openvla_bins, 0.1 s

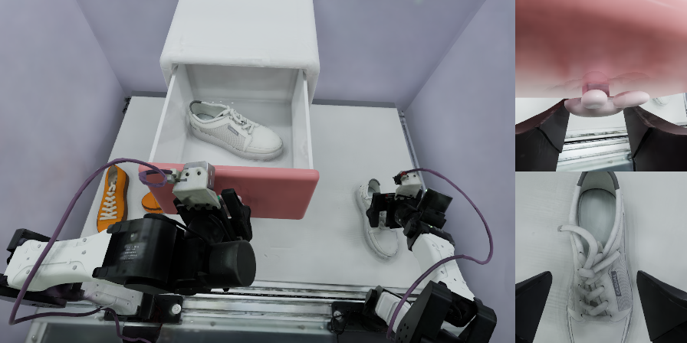R 378 117 886, -12 -31 94, 99 -7 10, 89. L -50 74 563, 23 -53 82, 93 -13 -34, 56. Camera 894, 2 -52 -85

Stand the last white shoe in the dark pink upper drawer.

128 130 131 128 128 129 253 128 128 128 128 128 128 142
